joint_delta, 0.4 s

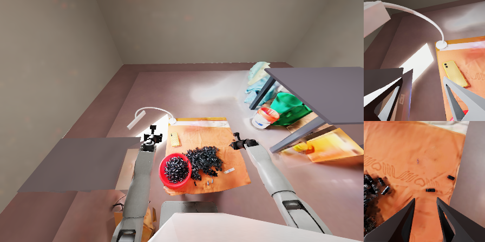R joints -7 -27 6 67 -4 -41 30, 593 -409 71, 45 17 -88, 29 -96 -4, 46. L joints -5 8 0 -98 -1 39 -1, 607 289 224, 81 9 -58, 1 -99 -15, 89. Torso joints -345. Base. Camera 160 60 938, 64 1 -77, 0 -100 0

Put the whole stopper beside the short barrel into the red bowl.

R481496510463503518506501 L500500500500500500500499 B500500500
